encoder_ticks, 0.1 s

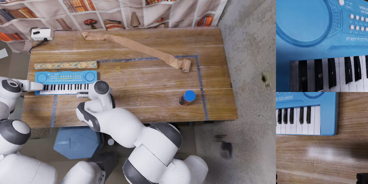R joints 46 26 -1 -118 34 160 60, 461 202 144, 9 36 -93, 2 -93 -35, 78. L joints 50 46 -15 -92 -20 123 100, 554 583 62, 11 -49 -87, -9 -87 48, 15. Camera 199 -47 1152, 26 -2 -96, -6 -100 1
2572,2343,2035,706,2431,3865,2727,78,2612,2575,1879,999,1826,3445,3183,15

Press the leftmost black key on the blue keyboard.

2572,2343,2035,706,2431,3865,2727,78,2609,2399,1891,825,1834,3476,3151,57
